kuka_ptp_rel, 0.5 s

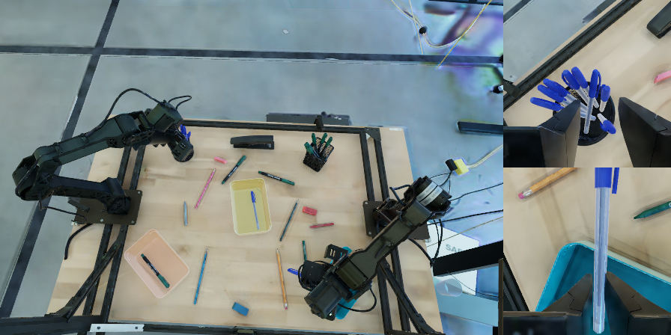R joints 46 100 76 -63 3 62, -227 -220 112, 0 7 -100, 95 -30 -2, 7. L joints 37 65 54 -47 -16 -7, 206 257 188, 53 -23 -82, -61 -77 -18, 27. Camera -298 -6 1039, 42 1 -91, 5 -100 1

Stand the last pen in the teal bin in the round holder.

R: PTP_REL {A1 -14.41, A2 -2.86, A3 -7.48, A4 22.96, A5 -0.65, A6 -19.91}
R: GRIP(0.0)
L: GRIP(26.5)
